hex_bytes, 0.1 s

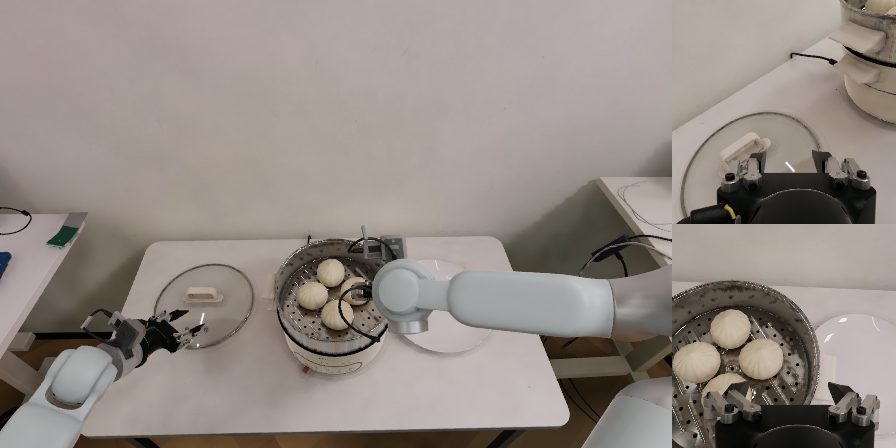R 95 729 483, -2 84 54, 100 0 4, 89. L -348 855 486, 32 62 72, 80 23 -55, 53. Camera 1001, 0 73 68, 100 0 0

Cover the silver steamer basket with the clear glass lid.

80A8A67F07EC81B81E0018027DB82B7967CD84A6D0
